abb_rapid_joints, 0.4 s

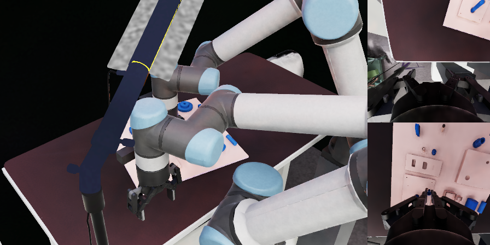R joints -144 -63 103 -129 -90 40, 399 209 65, 0 -1 -100, -6 -100 1, 11. L joints -161 -129 146 -106 -91 19, 149 442 151, -1 -1 -100, 0 -100 1, 85. Camera -401 825 925, 60 -52 -61, -66 -76 -1
T_ROB_R: MoveAbsJ [-143.8,-63.0,102.8,-129.3,-90.2,39.6], vmax, fine, tool0;
T_ROB_R: g_MoveTo 11.3;
T_ROB_L: MoveAbsJ [-161.0,-129.3,146.0,-105.9,-90.5,18.9], vmax, fine, tool0;
T_ROB_L: g_MoveTo 84.9;

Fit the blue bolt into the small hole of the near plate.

T_ROB_R: MoveAbsJ [-143.0,-61.8,102.6,-130.7,-90.1,39.9], vmax, fine, tool0;
T_ROB_R: g_MoveTo 0.2;
